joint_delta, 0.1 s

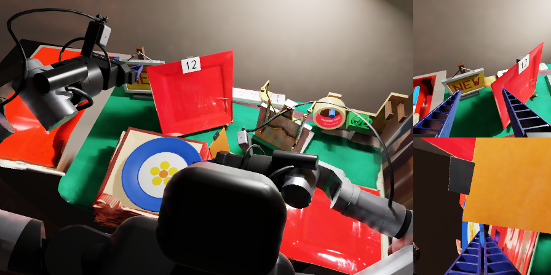R joints -64 -64 58 -126 -97 20 -33, 322 87 102, 19 93 -33, 16 -36 -92, 6. L joints -101 117 -67 -125 84 45 48, 468 300 290, 89 -16 -43, -18 -98 0, 69. Camera -76 -40 843, 55 13 -83, 24 -97 0

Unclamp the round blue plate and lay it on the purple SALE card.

R506500506498511491508516 L500500500500500500500501
